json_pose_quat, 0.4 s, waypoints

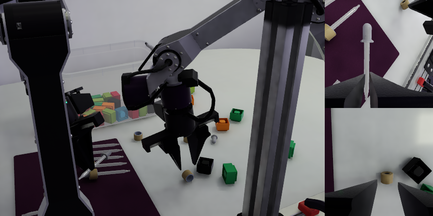R 212 -4 49, 0 -17 -99, -2 -98 17, 29. L 244 196 85, -39 -28 -88, -70 -52 48, 5. Camera -355 355 518, 79 -42 -46, -47 -88 0
{"right": {"position": [0.212, -0.004, 0.049], "rotation": [0.086, 0.996, -0.013, 0.000], "gripper": 0.029}, "left": {"position": [0.244, 0.196, 0.085], "rotation": [0.220, 0.865, -0.436, -0.115], "gripper": 0.005}}

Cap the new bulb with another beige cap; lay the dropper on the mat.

{"right": {"position": [0.211, -0.008, 0.020], "rotation": [0.088, 0.996, -0.003, -0.001], "gripper": 0.030}, "left": {"position": [0.245, 0.196, 0.085], "rotation": [0.222, 0.865, -0.435, -0.114], "gripper": 0.000}}
